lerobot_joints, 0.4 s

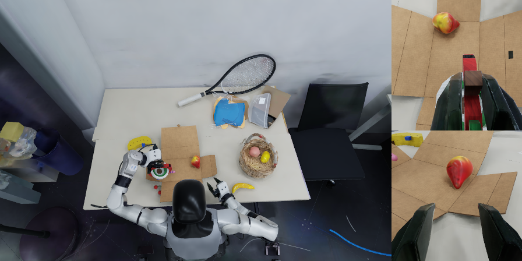R joints 10 -64 37 -31 39 -22 -12, 215 -100 70, 82 53 -21, 53 -85 -8, 39. L joints -78 84 -47 0 -46 31 -77, 281 137 181, 8 -69 -72, -99 -12 0, 14. Camera -118 -13 1174, 50 -2 -86, -5 -100 -1
{"right_j1.pos": 10.4, "right_j2.pos": -63.8, "right_j3.pos": 36.8, "right_j4.pos": -30.9, "right_j5.pos": 39.2, "right_j6.pos": -21.9, "right_j7.pos": -12.2, "right_grip.pos": 48, "left_j1.pos": -77.9, "left_j2.pos": 84.3, "left_j3.pos": -47.1, "left_j4.pos": -0.1, "left_j5.pos": -46.4, "left_j6.pos": 31.2, "left_j7.pos": -77.0, "left_grip.pos": 17}

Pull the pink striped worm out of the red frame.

{"right_j1.pos": -8.0, "right_j2.pos": -64.5, "right_j3.pos": 38.7, "right_j4.pos": -25.0, "right_j5.pos": 43.4, "right_j6.pos": -12.3, "right_j7.pos": 4.7, "right_grip.pos": 49, "left_j1.pos": -78.3, "left_j2.pos": 84.6, "left_j3.pos": -47.8, "left_j4.pos": -0.1, "left_j5.pos": -47.0, "left_j6.pos": 31.0, "left_j7.pos": -76.6, "left_grip.pos": 0}
